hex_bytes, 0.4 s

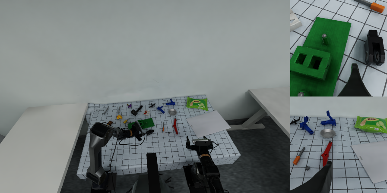R 313 762 299, 6 39 92, 100 -9 -3, 100. L -47 920 421, 67 65 37, 46 3 -89, 46. Camera 984, -2 75 66, 100 3 0

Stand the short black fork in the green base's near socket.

8008008008008008000007CC8558657997EE8068EB
